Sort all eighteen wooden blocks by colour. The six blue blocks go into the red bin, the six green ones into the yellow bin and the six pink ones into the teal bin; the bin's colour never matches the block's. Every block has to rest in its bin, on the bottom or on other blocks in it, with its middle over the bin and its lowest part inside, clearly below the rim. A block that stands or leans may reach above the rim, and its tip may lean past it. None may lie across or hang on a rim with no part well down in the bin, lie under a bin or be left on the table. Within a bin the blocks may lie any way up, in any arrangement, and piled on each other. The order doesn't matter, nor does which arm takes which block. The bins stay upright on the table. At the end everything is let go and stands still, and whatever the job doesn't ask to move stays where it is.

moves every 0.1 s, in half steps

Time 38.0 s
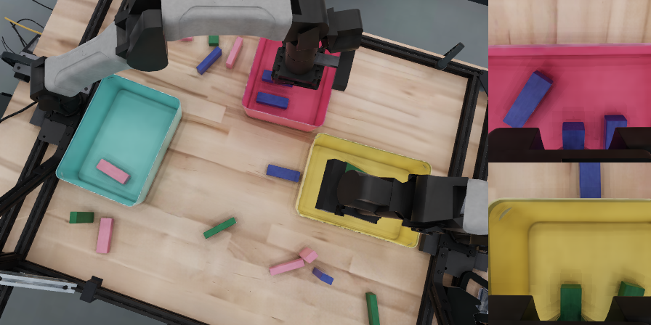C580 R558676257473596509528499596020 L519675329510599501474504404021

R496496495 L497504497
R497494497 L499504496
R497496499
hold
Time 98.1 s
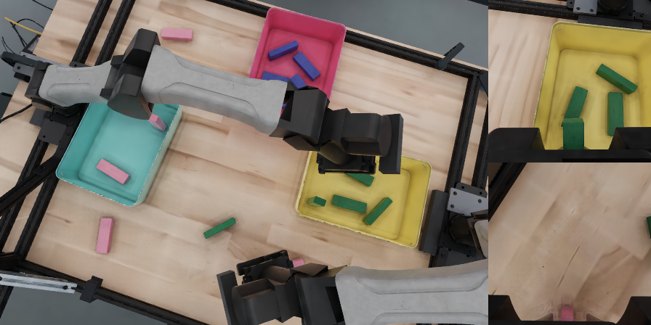C580 R514676221469595493475498597039 L549665277561578488484497401021

R521516506500498494500 L492550484503508508490
R521514506498498494500 L493550485503506508490
R514508504 L496548489502506506490
R505500503 L499550490501506504490
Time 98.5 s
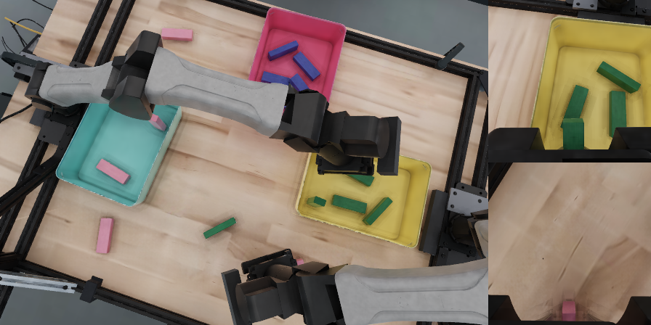C580 R517679221472596493473499596039 L550667277561578488484497401021

R498496501 L497552491502506506490
R498494501 L491548492503504508490
R498494501 L493538492502504506490
R498496501 L493536492502504506490
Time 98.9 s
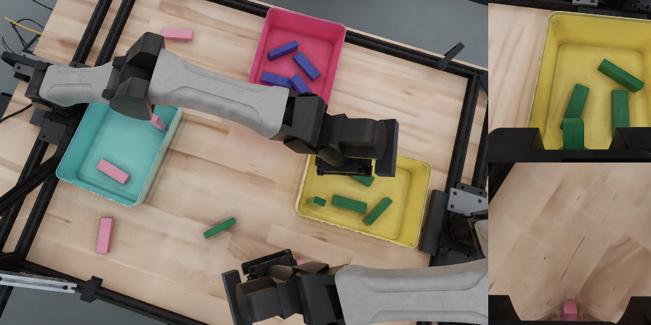C580 R517679221472596492473500596039 L550670276560579488484497401021

R499496503 L493532492502504506490
R499496503 L495528491501504504490
R499496503 L495530491501504504490
R499494503 L494528494502504506490
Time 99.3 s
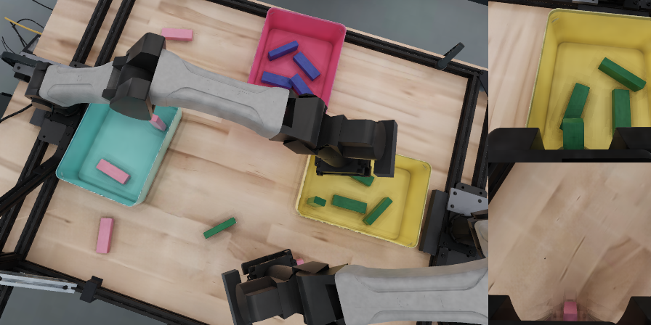C580 R517679221472596492473500596039 L550671276560579488483497401021

R499494503 L494522494502504506490
R499496503 L497512492
R498494501 L501496491
R498494501 L506486492
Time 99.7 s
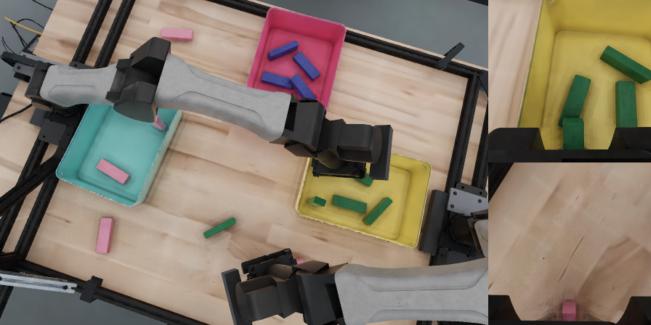C580 R517679221472596492473500596039 L548675276557581488482498402021

R499496498 L504486494
R497494499 L505486496
R500496500 L504490501
R498496501 L504490501
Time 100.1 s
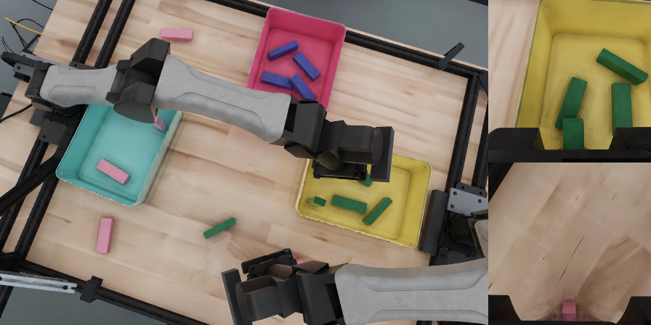C580 R517679221472596492473500596039 L549674275558581487481498402021

R498496501 L503494501
R499496498 L503496501
R500496500
hold
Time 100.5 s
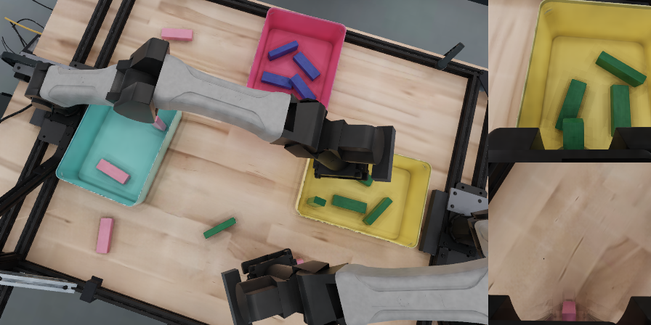C580 R517679221471596492473500596039 L549673275558580487481497402021

hold
hold
hold
hold
R500502500502500499474 L501502502500500500518
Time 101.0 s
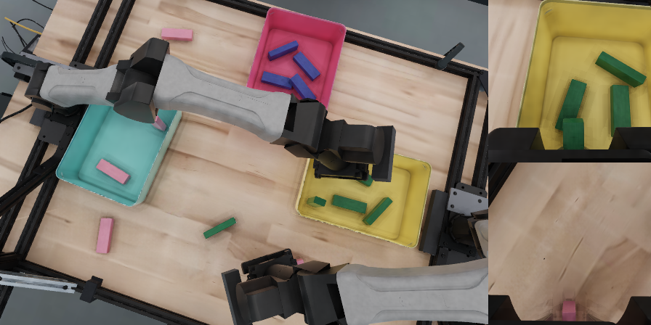C580 R517678221471595492473500596032 L549673275558580487481497402022

R500502500502500499474 L499502503500500500518
R500500500502500499481 L503472503498498494514
R500500500502500499495 L508442506498498488500
L508442506498498488500
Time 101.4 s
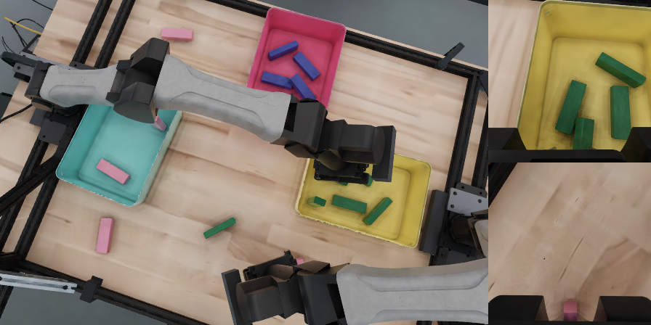C580 R517678221471595492473500596012 L550673275559580487481497402039

R489484499499500504500 L494426508499498492500
R477466501497502509490 L481408513500500494500
R477436499496502514490 L465384522500502494504
R475408502497502516490 L459366530501504491500
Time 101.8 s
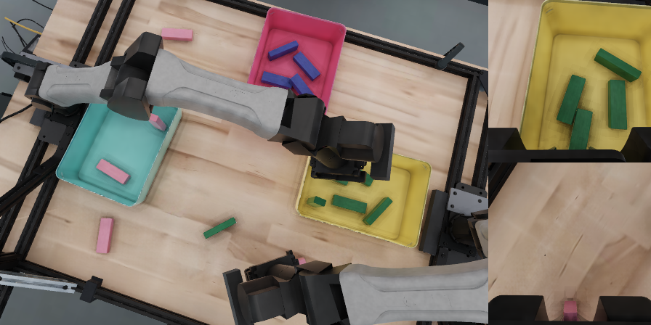C580 R518676222472596492473500596012 L546668276557581487481498402040

R466386507497504522490 L452376535502504493514
R457380510494506527490 L452398535503506495512
R461388515495506525490 L451428542504506499505
R458400525495510523490 L447450549505506503500
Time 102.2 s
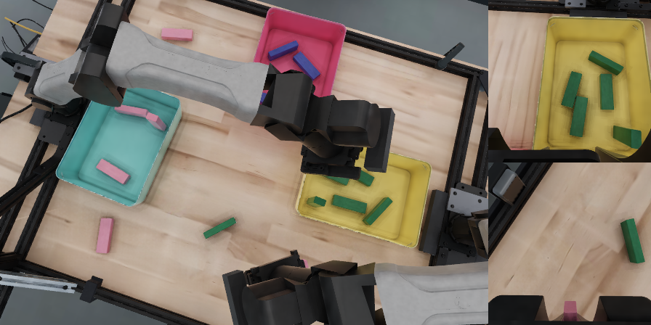C580 R515660223463592491475499597012 L539656279557581487477500403054

R451408531495512523490 L442456555505504503500
R452418533496514520490 L445454552504504501500
R442434542496516520490 L440448555504504499500
R432446548496518520490 L435448559503506497500
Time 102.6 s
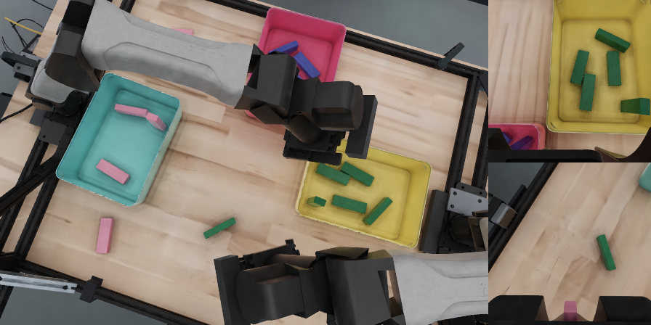C580 R509650229455589493482499598012 L530655286552585488475502403053

R424456557497520518490 L429452566506506498500
R420466558497520518490 L428460570506504498500
R422484557497520516490 L428468570506504498500
R425498559497520511490 L426474569504504501500
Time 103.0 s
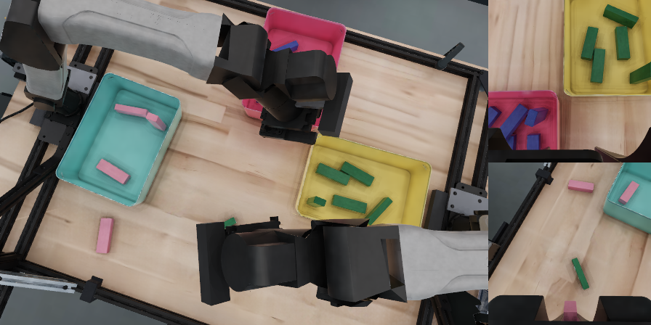C580 R498642239444583497491498600012 L519654296549587490473504404053

R421502560498518513490 L426476569504504501500
R417500561499518515490 L425476567504504499500
R417500561499518517490 L425476567504504499500
R417504561499518517490 L425476565504502499500
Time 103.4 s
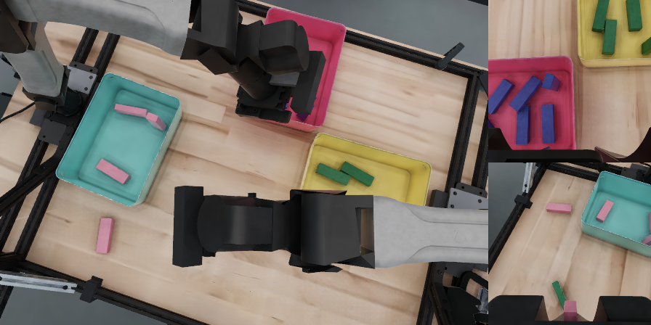C580 R487640248436577501500498600012 L508653306545589491471505404053

R418508563499518517490 L426478564504502499500
R420512564499518515490 L422482564503500501500
R421514566499518515490 L420484564503500501500
R419514567499516517490 L418486563503498501500
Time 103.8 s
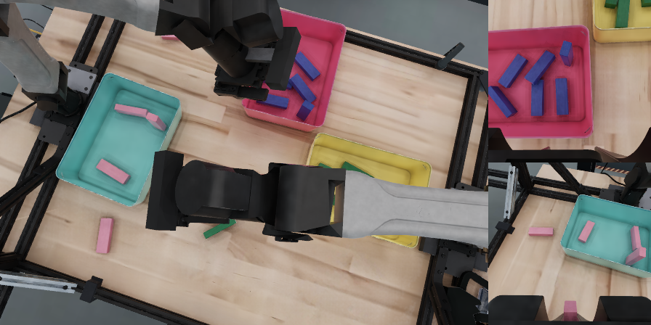C580 R476639258429570506508499600012 L498653316543590493472506404053

R419516569499516517490 L418488563503498501500
R421518568501516515490 L417490561503498503500
R421518568501516515490 L417492561501496504500
R421518566501514516490 L419496560501494502500
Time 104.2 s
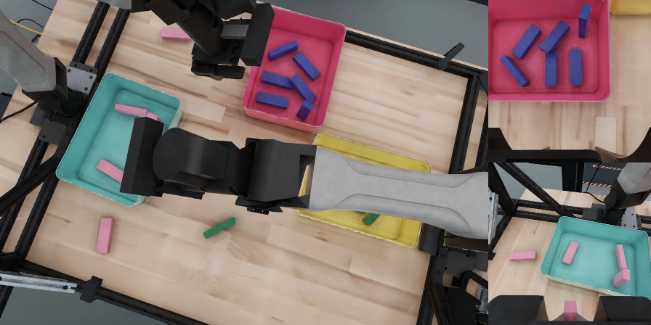C580 R464638268423563512514499599012 L486653326540592495475506403053

R421518568499514517490 L419498560501494502500
R423522567501514521490 L418500559501492502500
R424526569502514525490 L420502558501492502500
R429528566502512527490 L420506558501490502500
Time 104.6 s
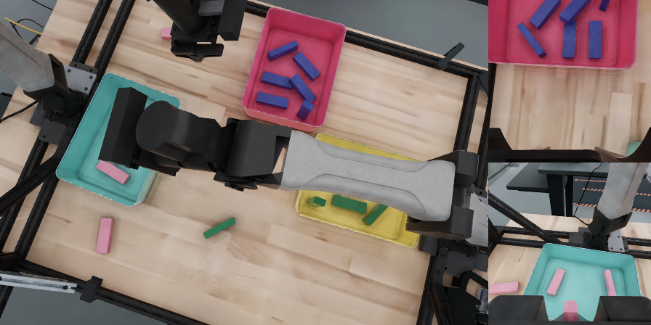C580 R452637278415550518520499598012 L475654337537593498481505402053

R431528565503512528490 L421510555501490504500
R433538564502512527490 L421514555499488504500
R435546564502512525490 L423518555499486503500
R450576552499510515490 L429530553497486505500
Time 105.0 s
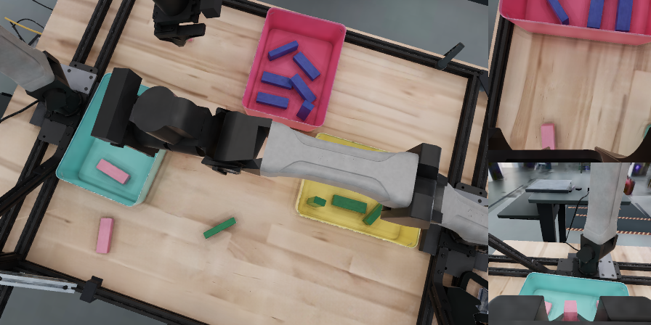C580 R442637288409533523524500597012 L465657347534594500490504401053

R463602540498508507490 L433538547496488506500
R480616523495506497490 L445550543496490506500
R492622513493506492490 L449562542494492506500
R499606509494504489490 L461552521494496506500
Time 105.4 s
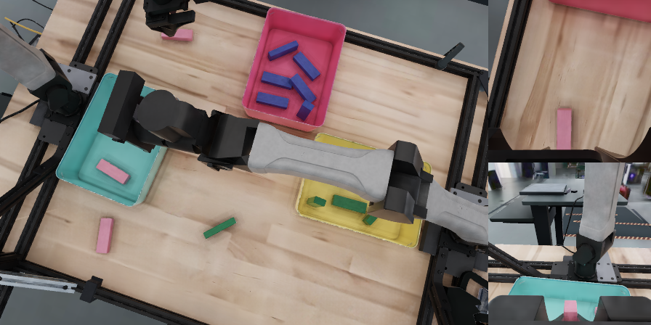C580 R438645291408529524526501597012 L458663356531595501497502400053

R501608508494504487490 L466552513494498506500
R503610508493504485490 L479548513
R502602506494504487490 L478542511
R503604508494504487490 L477542501496500506500
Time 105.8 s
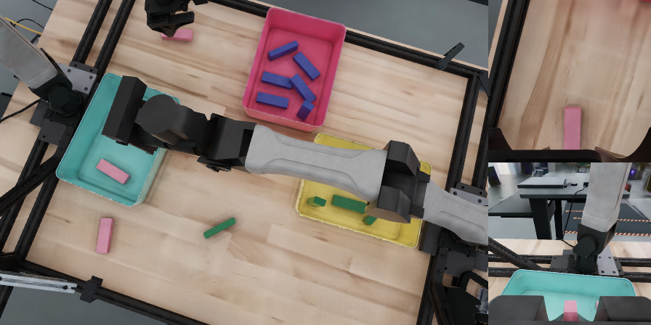C580 R438650291408531524526501597012 L457669359530595500497501400053

R503602508494504487490 L485540499
R503594508494504487490 L486534496
R502592506494504487490 L484532490495502504500
R501588504494504489490 L488530489
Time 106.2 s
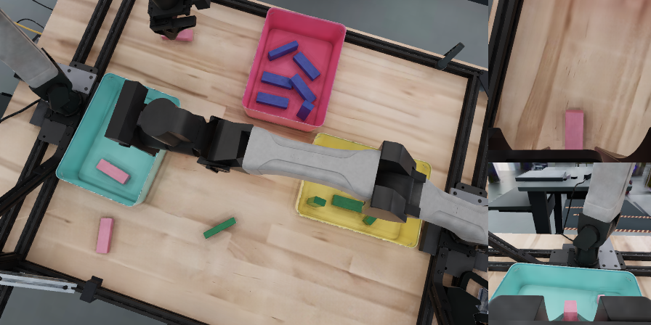C580 R438654291409533524526501597012 L457673360529596499496501400053

R501578504495504491490 L491526490
R501574502495504491490 L489524487496502501500
R500574500495502491490 L491524484
R500574500495502491490 L489520487
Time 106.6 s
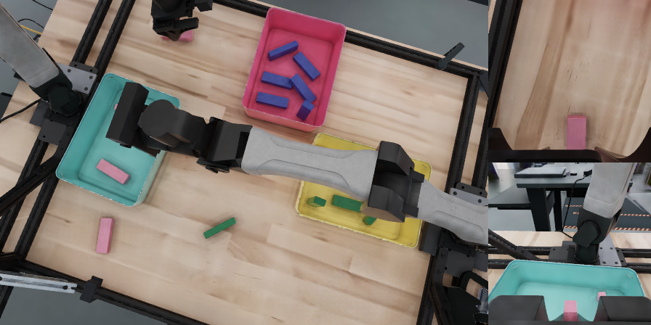C580 R438656291409534524526501596012 L458675360530595499496501400053

R499576498495502491490 L488520489498502501500
R499574496495502491490 L493520492
R499570496496502493490 L496520493
R499566498496502493490 L491518490
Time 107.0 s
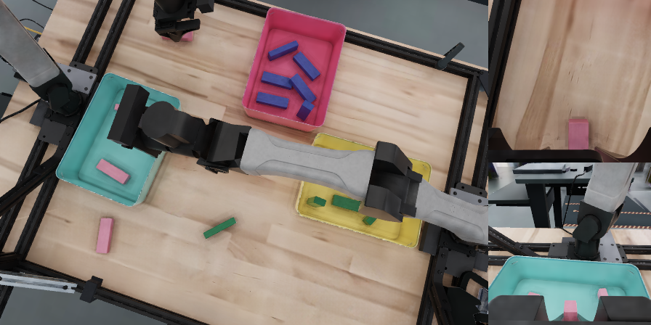C580 R438658291410535524526501596012 L459677361530595499495501400053

R500564500496502493490 L491512490
R502564499496502493490 L493508492
R502564499496502493490 L493506492
R502566499496502493490 L491506490
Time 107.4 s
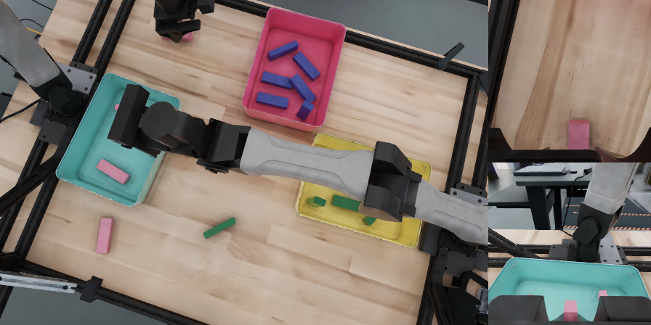C580 R438659291409534524526502596012 L459678361530595499495500400053

R504564499497502491490 L491506490
R504552501497502491490 L491504492
R503526501
R501496502
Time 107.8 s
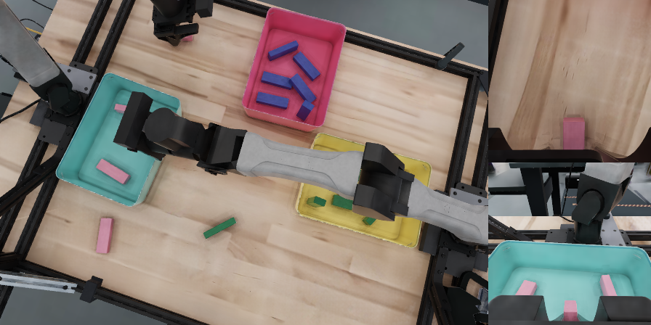C580 R438667291411539524527502596012 L457679359529596498495499400053

R498488501 L501496502
R498490501 L503494501
R498488501 L503494501
R498488501 L503494501
R498488501 L503494501
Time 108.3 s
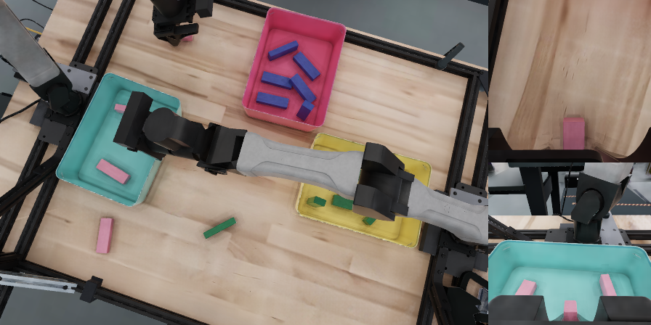C580 R439667291411539524528502596012 L457679359529596498495499400053

R498488501 L501496502
R498490501
R498490501
R498490501
R498490501
R498490501
R498490501
R498490501
R498490501
R498490501
R498490501
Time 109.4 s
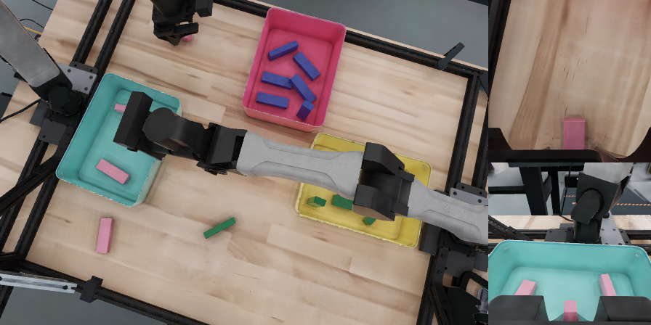C580 R439667291411539524528502596012 L458679359529596498495500400053

R498492501501500502518 L500500500500500500468
R498492501501500502518 L500500500500500500468
R496462499503500508516 L500498500500500500474
R493432498504500511500 L500498500500500500491
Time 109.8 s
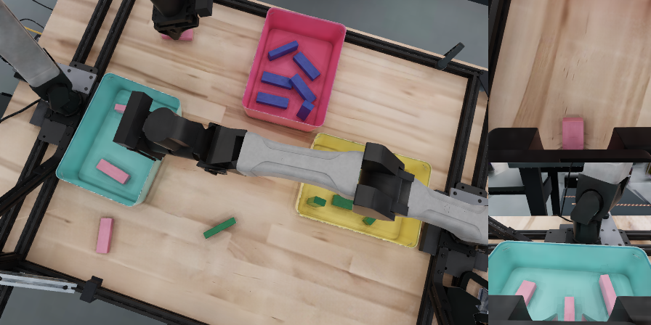C580 R438667291411539525528502596028 L458679359529596498495500400021

R493414498504500513500 L500498500500500500492
R512402492503498509500 L504492499503502497492
R529386484503498508500 L508484499505502496490
R547382470504494501505 L498470482503504497490
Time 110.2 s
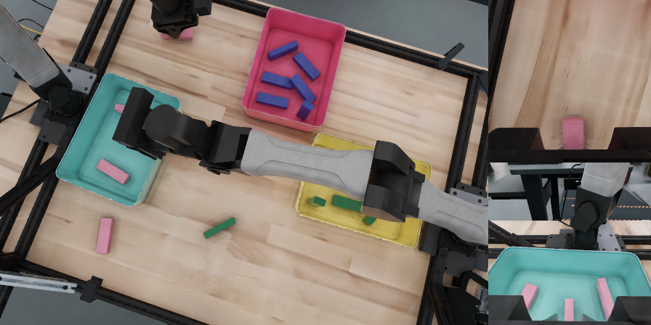C580 R441660290411538525528502596029 L458677359531595499495501400021

R555392457504490494506 L490460463501508497490
R563424443506484481513 L481452443500506500490
R570458431507478470510 L481450437499502503490
R568482419508474466507 L480452433497496503490
